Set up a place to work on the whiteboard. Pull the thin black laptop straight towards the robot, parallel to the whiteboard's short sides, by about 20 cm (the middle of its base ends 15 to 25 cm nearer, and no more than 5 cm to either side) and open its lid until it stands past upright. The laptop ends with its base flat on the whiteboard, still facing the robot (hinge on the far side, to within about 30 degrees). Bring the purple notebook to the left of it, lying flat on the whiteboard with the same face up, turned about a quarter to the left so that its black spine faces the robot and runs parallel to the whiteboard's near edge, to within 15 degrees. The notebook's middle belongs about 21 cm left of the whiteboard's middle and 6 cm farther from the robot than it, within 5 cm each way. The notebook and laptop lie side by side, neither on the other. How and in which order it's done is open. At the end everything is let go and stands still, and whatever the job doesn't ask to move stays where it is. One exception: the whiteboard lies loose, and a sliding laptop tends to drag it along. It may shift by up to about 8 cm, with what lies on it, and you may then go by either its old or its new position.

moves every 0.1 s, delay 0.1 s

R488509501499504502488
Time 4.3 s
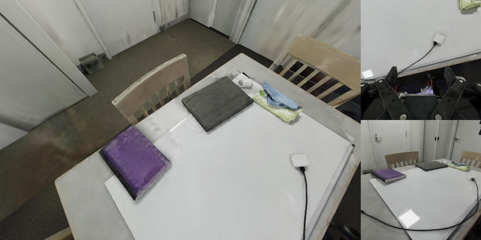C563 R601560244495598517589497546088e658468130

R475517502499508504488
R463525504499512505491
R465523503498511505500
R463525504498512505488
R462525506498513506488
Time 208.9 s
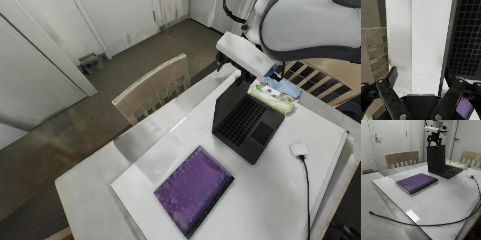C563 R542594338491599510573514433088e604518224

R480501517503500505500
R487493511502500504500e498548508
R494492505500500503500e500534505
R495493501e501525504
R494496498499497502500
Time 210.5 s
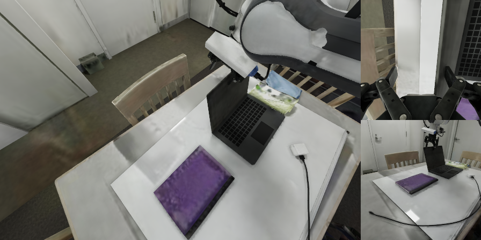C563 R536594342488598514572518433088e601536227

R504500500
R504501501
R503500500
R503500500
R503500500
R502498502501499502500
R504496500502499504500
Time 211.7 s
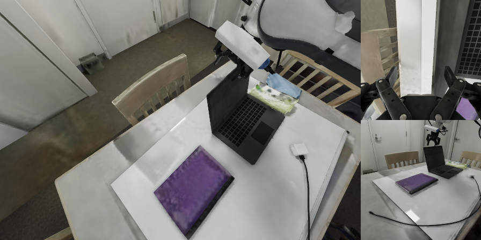C563 R538589343480597513570523432088e609543231

R514448473519497514500e488296418
R532450481518499511500e483296415
R547451487518501510500e480299413
R560449492517502509500e481299413
R557448491517501509500e479299412
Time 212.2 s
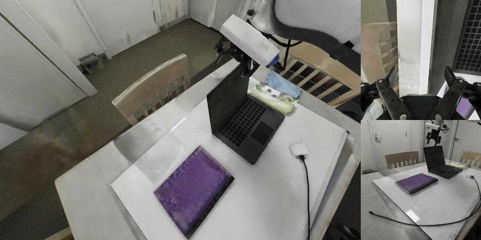C563 R540587342479597511571523434088e617542234

R551447488517501510500e476299411
R544448484517500510500e473299410
R542449482516499509500e471299409
R555447483515499508500e473298410
R557449484514500508500e473298410
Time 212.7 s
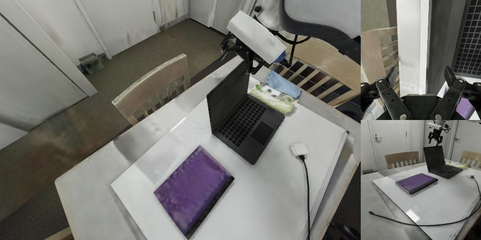C563 R542586343479597512571524434088e619542234

R560451485514501508500e473298410
R562453486514501508500e473298410
R565454488513502507500e474298410
R568457489513502507500e474298410
R571459490513503507500e475299410
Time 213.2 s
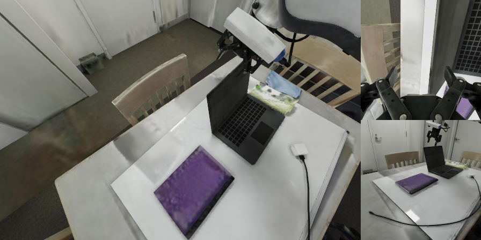C563 R539583342478597513572525436088e618541234

R573461490512503507500e476300411
R574462491512503507500e476300411
R575462491512503507500e476300411
R575462491512503507500e476300411
R575462491512503506500e476300411
R575462491512503506500e477300411
R575463491512503506500e477300411
R500500500500500500500
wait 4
R498478505503500501500
R495455510505500503500
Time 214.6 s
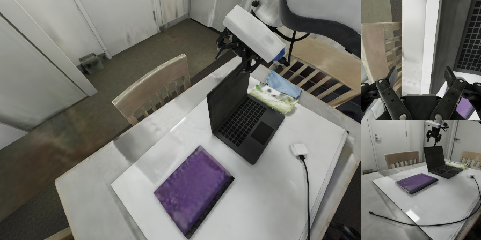C563 R538582342477596514572527436088e618540234

R496436510507500503500
R499427510507500504500
R503426508507501504500
R506429508506501504500
R508455506504501502500
